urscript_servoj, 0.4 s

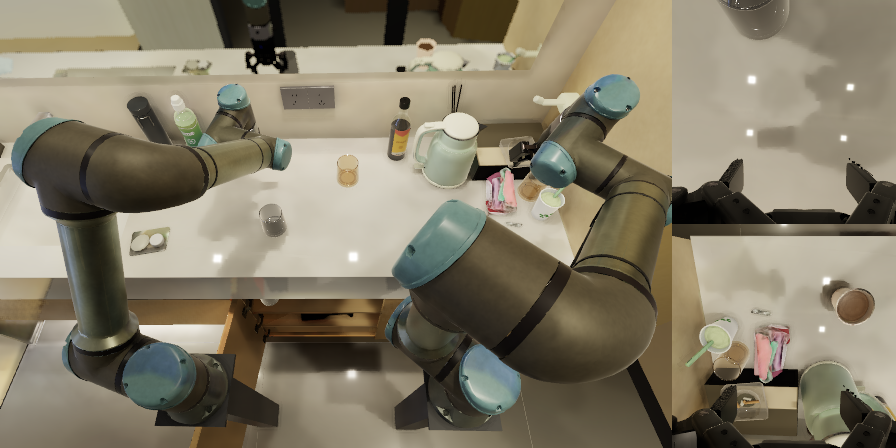R joints 49 -96 116 -126 -80 -39, 490 -501 332, 32 -5 -95, 1 100 -5, 87. L joints 71 -57 98 -136 -88 -22, 660 237 108, 9 1 -100, -7 100 0, 87. Camera -114 -45 1078, 50 3 -87, 1 -100 -2
servoj([0.8557, -1.6794, 2.0162, -2.2036, -1.4035, -0.6824]) # right
rq_move(1) # right
servoj([1.2463, -0.9959, 1.7106, -2.3802, -1.5391, -0.3860]) # left
rq_move(1) # left

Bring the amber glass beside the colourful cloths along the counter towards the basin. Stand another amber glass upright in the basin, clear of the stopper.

servoj([0.8761, -1.3238, 1.8869, -2.3829, -1.4879, -0.6841]) # right
servoj([1.0698, -0.9260, 1.5145, -2.2216, -1.5449, -0.5742]) # left
rq_move(0) # left
